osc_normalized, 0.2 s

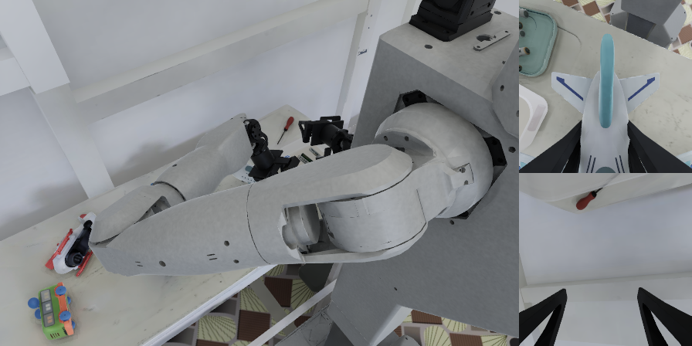R 468 -147 175, 94 -17 -30, 22 96 17, 74. L 386 40 90, -36 -28 -89, -45 89 -10, 42. Camera -145 481 945, 53 -37 -76, -58 -82 0

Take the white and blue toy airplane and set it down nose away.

[0.000, 0.000, 0.000, 0.000, 0.000, 0.000, -0.69, -0.157, 0.035, -0.061, 0.098, -0.022, -0.322, 0.37]
